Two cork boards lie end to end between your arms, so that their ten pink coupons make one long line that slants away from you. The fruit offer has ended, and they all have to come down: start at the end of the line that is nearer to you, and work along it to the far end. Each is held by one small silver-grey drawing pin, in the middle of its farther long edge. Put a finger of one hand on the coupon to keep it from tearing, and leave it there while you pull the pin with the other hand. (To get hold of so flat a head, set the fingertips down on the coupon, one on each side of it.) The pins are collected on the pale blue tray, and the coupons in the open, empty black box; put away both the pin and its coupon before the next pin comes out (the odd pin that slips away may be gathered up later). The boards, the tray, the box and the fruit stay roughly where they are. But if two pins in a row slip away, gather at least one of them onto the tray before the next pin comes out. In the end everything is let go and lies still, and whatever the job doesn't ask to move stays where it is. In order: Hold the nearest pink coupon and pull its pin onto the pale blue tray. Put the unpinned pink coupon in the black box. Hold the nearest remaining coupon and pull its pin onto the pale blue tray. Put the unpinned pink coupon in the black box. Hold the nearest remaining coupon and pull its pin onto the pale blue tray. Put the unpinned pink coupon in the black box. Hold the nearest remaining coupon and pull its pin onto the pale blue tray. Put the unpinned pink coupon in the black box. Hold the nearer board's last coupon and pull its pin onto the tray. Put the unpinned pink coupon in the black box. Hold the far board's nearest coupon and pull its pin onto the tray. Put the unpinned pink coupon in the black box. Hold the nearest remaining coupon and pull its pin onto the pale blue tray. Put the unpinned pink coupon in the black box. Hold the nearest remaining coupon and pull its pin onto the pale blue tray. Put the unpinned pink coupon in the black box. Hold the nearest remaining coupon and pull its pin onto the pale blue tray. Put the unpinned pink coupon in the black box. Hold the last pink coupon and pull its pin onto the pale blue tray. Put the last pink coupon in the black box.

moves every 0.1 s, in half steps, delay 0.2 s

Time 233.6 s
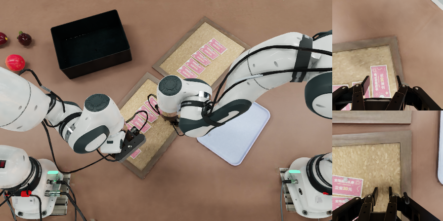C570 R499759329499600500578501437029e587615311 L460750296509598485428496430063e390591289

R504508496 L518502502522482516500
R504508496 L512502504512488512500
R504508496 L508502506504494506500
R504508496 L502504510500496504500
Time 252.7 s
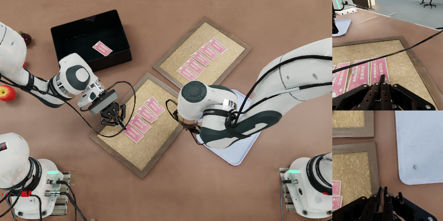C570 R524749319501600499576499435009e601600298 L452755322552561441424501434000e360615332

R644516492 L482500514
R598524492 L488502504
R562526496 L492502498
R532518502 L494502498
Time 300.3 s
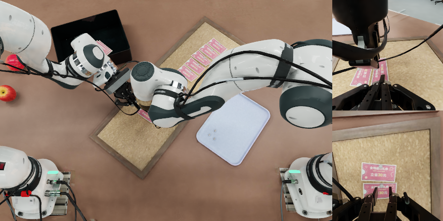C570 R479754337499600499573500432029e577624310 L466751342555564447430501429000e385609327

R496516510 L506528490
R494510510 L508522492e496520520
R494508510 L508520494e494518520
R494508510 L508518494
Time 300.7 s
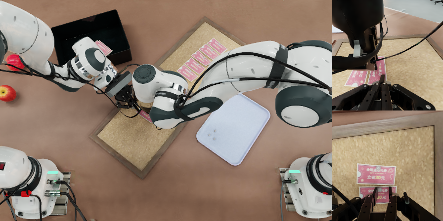C570 R479758337499600498573499432029e576626311 L466755341555564447430501429000e385611329

R494510510 L502516494
R494510510 L500516496
R494510510 L500516496
R494508510 L500516496
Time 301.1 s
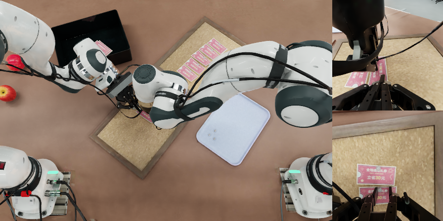C570 R479758337499600498573499432029e576627311 L467755341555564447430501428000e385612329

R494508510 L500514496
R494508508 L500510498
R496508506 L500508500
R498508504 L500508500
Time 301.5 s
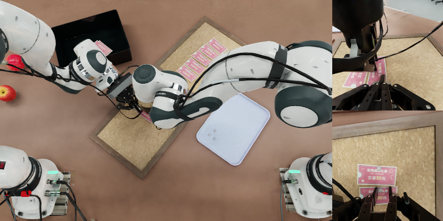C570 R479758338499600499573500432029e576627310 L467756340555564447430501428000e384613330

R500508504 L500506500
R500506502500502498471 L500506500
R502504502500502498471 L498506500
R502504502500502498472 L498506500e490508510
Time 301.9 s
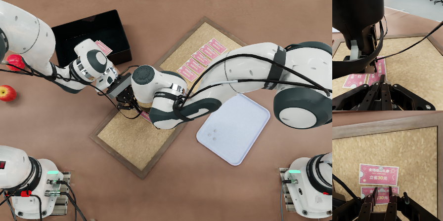C570 R479758338499600500574501432029e576627310 L467756340555564446429501429000e384613331

R504506500500502498488 L498506500e490508510
R506506498500502498491 L498506500
R506506498500502498491 L498506500
R506506498500502498491 L498506500
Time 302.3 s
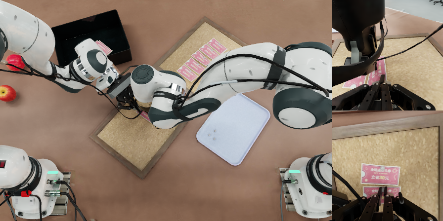C570 R478758339499600500574501432009e575627310 L467756340555563445429500429000e383614331

R506506498 L498506500
R506506498 L498506500
R506506498 L498506500
R506506498 L498506500
R506506498 L498506500
R506506498 L498506500
R506506498 L498506500
R506506498 L498506500
R506498498 L498506500
R504488498 L498506500
R504476498 L498506500
R504466498 L498506500
R510444496 L498506500
R518424496 L498506500
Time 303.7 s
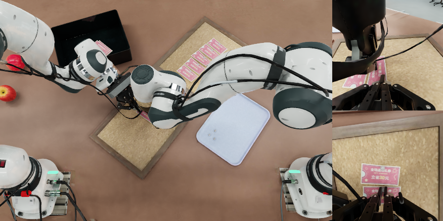C570 R478758339499600500574501433009e575627310 L467756340555563445430500429000e382614332

R568416484 L498506500
R618408474 L498506500
R670420464 L498506500e490504506
R706436452 L498506500e488504506
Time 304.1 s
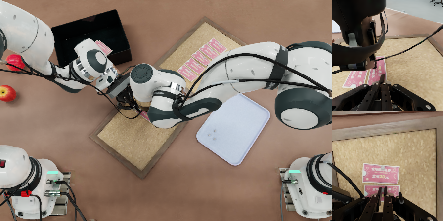C570 R479755339500600501574501433009e577624309 L467756340555563445430500429000e382614332

R722452440 L498500498
R726460432 L498492498
R724464430 L498486500
R722464432 L496480502
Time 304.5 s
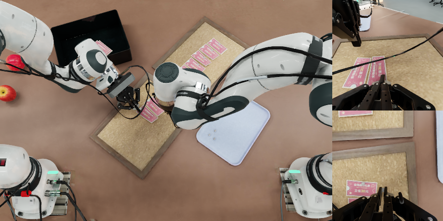C570 R504750336500600502574501432009e591609305 L468756340555563445430500429000e381615333

R718466436 L492480512
R716470438 L490478522
R692492446 L488480530
R666512454 L488484530
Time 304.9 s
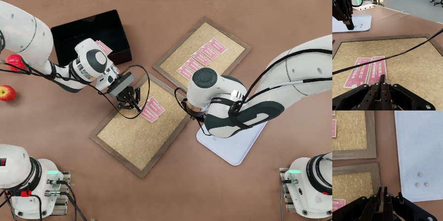C570 R528750330500600499574500433009e602599299 L468756341555563446430500429000e381615333

R620522464 L490490522
R584524474 L494494510
R554516486 L496496502
R538510494 L498496498
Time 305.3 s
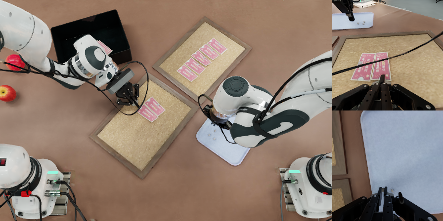C570 R548753324500600499573500432009e609595294 L466756345555565447430501428000e380615333

R528508494 L498496498
R524508490 L498498498e492504504
R522506488 Le492504504
R522504488
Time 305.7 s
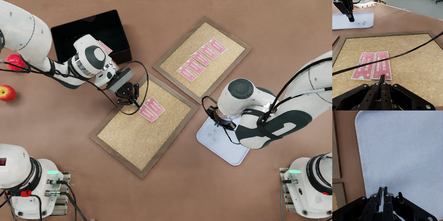C570 R550755324499600500574500433009e609595295 L466757346555564447430501428000e380616334

R522504488500504498520
R520504488500504498520
R518502490500504500520
R516502490500504500510
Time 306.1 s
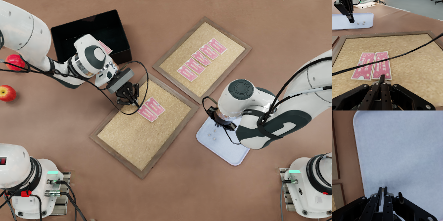C570 R551756324500600500574500433014e609595295 L466757346555564446430500429000e379616334

R516500490
R516500490
R516500490
R514498492
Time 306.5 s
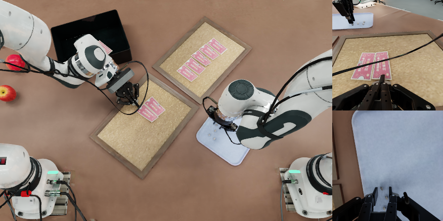C570 R551756324500600500574500432029e608595296 L466757346555564446430500429000e379616334

R512496496
R508494500
R504492502
R502492504
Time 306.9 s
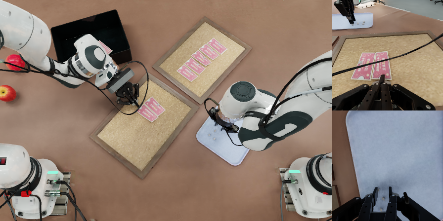C570 R553757322500600499573500432029e609595295 L466757345555564446430500429000e379616334

R502492504
R502492504
R502492502
R502492502
R504494500
R504498500
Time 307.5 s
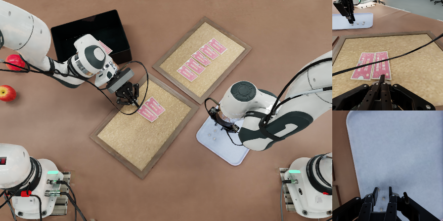C570 R553757323499600500573500431029e609595295 L466757345555564446430500429000e379616334

hold
hold
hold
hold
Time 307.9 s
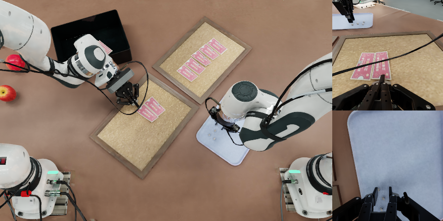C570 R554756323500600500573500431029e609595294 L466757345555564446430500429000e379616334

L502498498
L502498496
L504498494
L506498492
L508498490
L510498488
L512498486
L514498486
L518500484
L520500484
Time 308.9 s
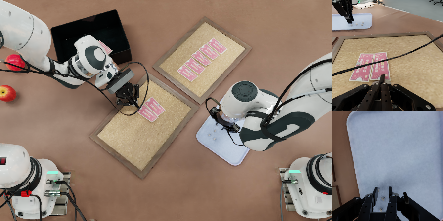C570 R554756323500600500573500431029e609595294 L466756344555563445429500429000e379616334

L522500482
L526502482
L528504482
L528504482
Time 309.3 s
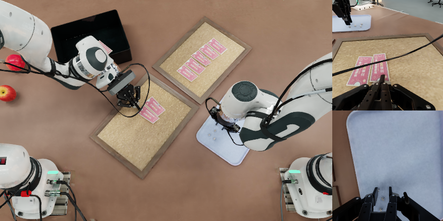C570 R554756323500600500573500431029e609595294 L468756342554563444428499430000e379616334

L530504480
L530504480502494502500
L530504482502494502500
L528504482504494500500
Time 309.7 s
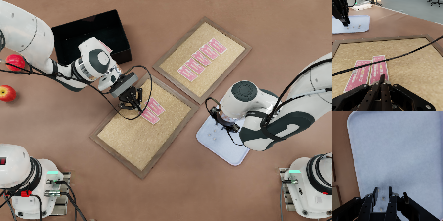C570 R553756323500600500573500431029e609595294 L470756339553563444428499431000e380616334

L524504488504494500500e506502500
L518504492504494500500
L514500496502494500500
L510496500502494500500
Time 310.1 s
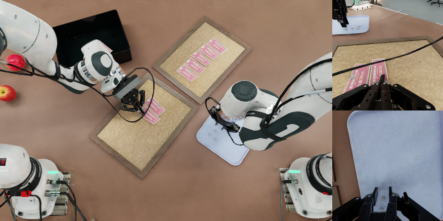C570 R553756323500600500573500431029e609595294 L473756337553564444428499431000e381616334

L508484502502494500500
L508472502502494498500
L508464502510494506540
L506458502518494514540
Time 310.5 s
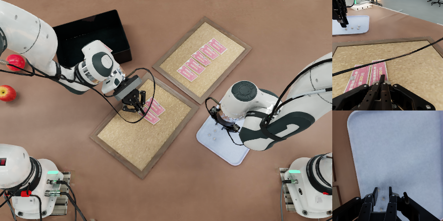C570 R553756323500600500573500431029e609595294 L473756336553564444428499431000e382615333

L518456486534494532540
L528454468548496548540
L542466448564498562536
L544474444566500564522
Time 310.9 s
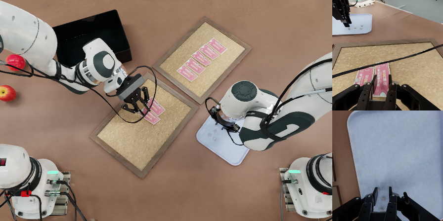C570 R553756323500600500573500431029e609595294 L476752336547573451430497429042e386610326

L538476458558498548509
L530478472556498542500
L518486488550498538500
L510492500542498532500
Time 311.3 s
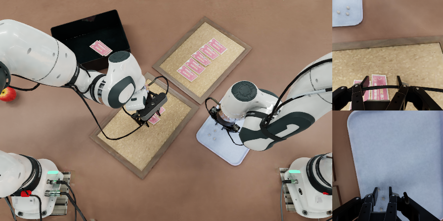C570 R553756323500600500573500431029e609595294 L484751327522593472430496429065e399602310

L518488500534498524500
L522486500528498520500
L518484506518498514500
L516484508512500508500
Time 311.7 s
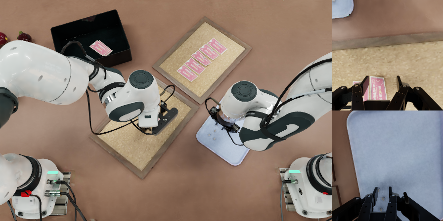C570 R553756323500600500573500431029e609595295 L484752325504600493431498428065e407601299

L514486508
L512488508
L512488506
L514488504
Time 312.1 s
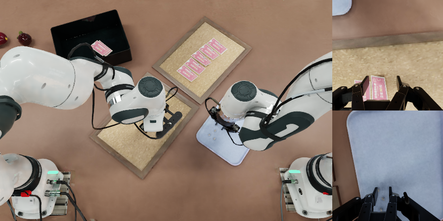C570 R553756323500600500573500431029e609595295 L485751325499600499432498427065e409601296

L512488502
L510492500
L504494498
hold
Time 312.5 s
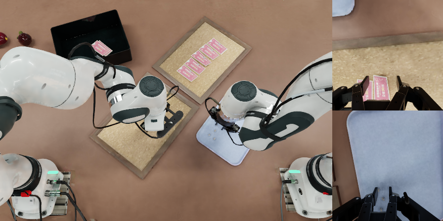C570 R553756323500600500573500431029e609595295 L486750326499600500431499427065e409601296

hold
L496498502
hold
hold
hold
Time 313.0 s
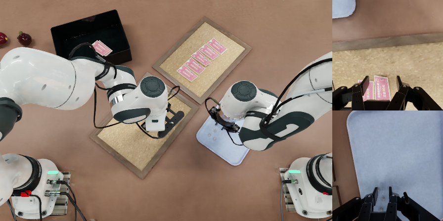C570 R553756323500600500573500431029e609595295 L487750326499600500431500427065e409601296

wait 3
L504514498498500500460
L508528496498498500460
L514540496498498500460
L520552496498498498465
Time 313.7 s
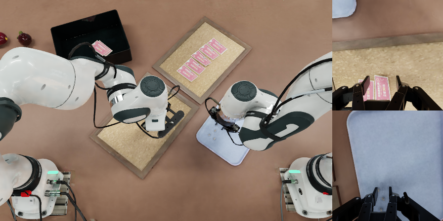C570 R553756323500600500573500432029e609595295 L487750326499600500431500427045e409601296

L524552498500498498481
L526548500500500498489
L524538502
L524530504
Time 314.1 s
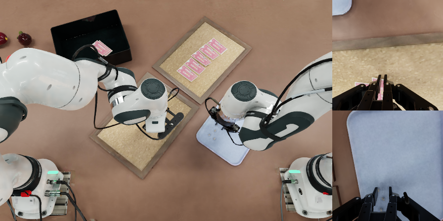C570 R553756323500600500573500432029e609595295 L486753325498600500432499427010e411602297

L522524506
L520520506
L520518506
L520518504
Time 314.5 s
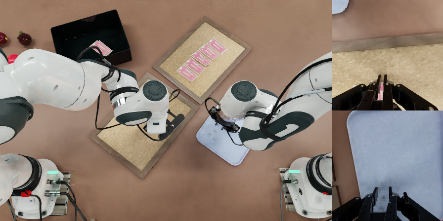C570 R553756323500600500573500432029e609595295 L487756325498600499431498427010e413604297

L518518506
L514518506
L506514508
L502508508
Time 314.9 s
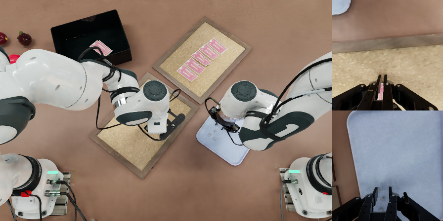C570 R553756323500600500573500432029e609595295 L488756325499600500432499427010e413604298

L496504510
L494504512
L490502516
L484502518
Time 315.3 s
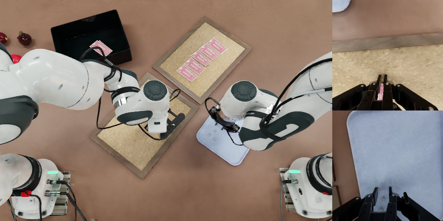C570 R553756323500600500573500432029e609595295 L488757326499600500432499427010e414605298

L478502520
L474502522
L468502524
L464502524
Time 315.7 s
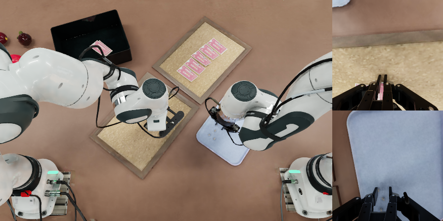C570 R553756323500600500573500432029e609595295 L487758328499600500433499426010e414605299

L462502522
L462500518
L464498514
L462498512
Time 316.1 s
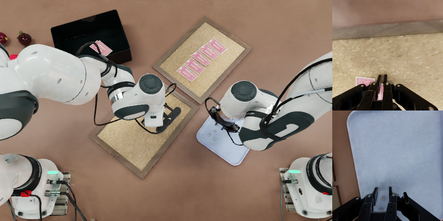C570 R553756323500600500573500432029e609595295 L484758333499600500433499426010e413605300

L462498510
L462498510
L466498506
L470498502
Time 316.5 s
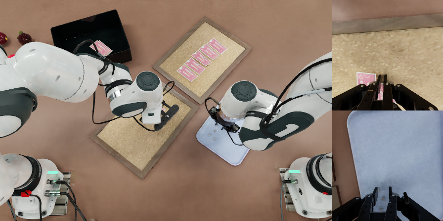C570 R553756323500600500573500432029e609595295 L482758335499600500433500426010e412605301

L472494498
L474490496
L476476496
L482464494
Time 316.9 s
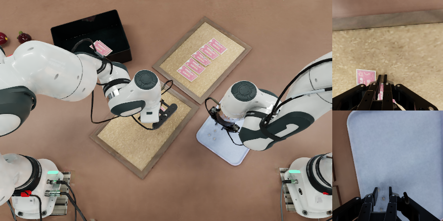C570 R553756323500600500573500432029e609595295 L480758336499600500432500426010e411604301

L474454506498500498540
L462448514498500498540
L438454532496500500540
L422460542496500500539
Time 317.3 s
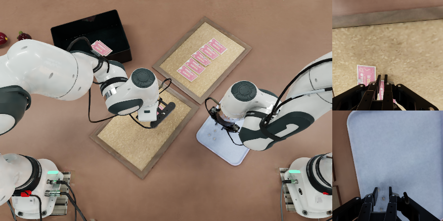C570 R553756323500600500573500432029e609595295 L478755338500600501432501427025e408602301

L416470544496500500526
L420480542494500498513
L438486526
L456488514
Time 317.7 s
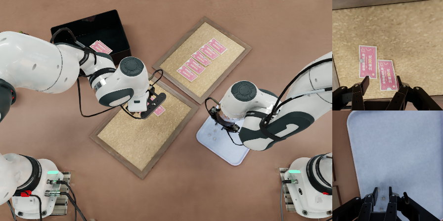C570 R553756323500600500573500432029e609595295 L469751346499600502432501427065e403600301

L476488500
L490488492
L498488488
L498488488
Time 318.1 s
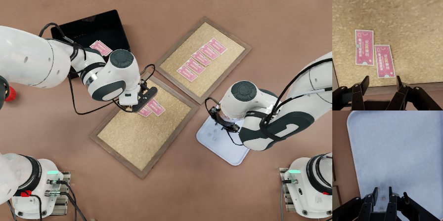C570 R553756323500600500573500432029e609595295 L462751350499600501432499427065e400599302

L498488488
L498488490
L498490492
L500494494
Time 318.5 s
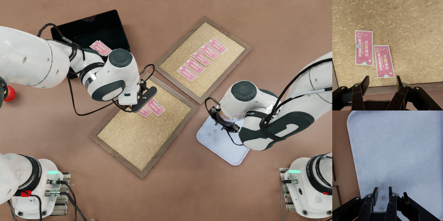C570 R553756323500600500573500432029e609595295 L462751349499600500432499427065e400598301

hold
hold
L500504502
L500504504
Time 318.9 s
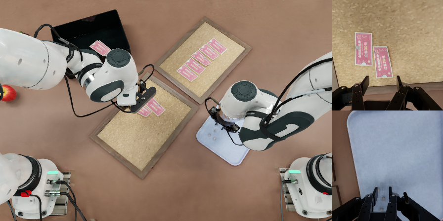C570 R553756323500600500573500432029e609595295 L462749348500600499432500427065e398597300

L502504502
L502504502
L502504500
L502504500
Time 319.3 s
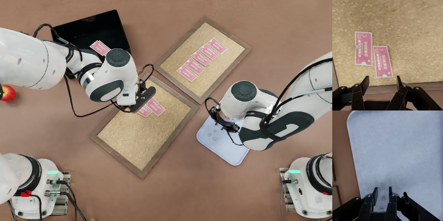C570 R553756323500600500573500432029e609595295 L462749348500600499432500427065e399597300

L502504502
L502504502
L500520502500496502500
L498536502500492502500
L498548502500490500500
L500556506502486500500
L500550508502488500500
L502540508502492502500
L504526508
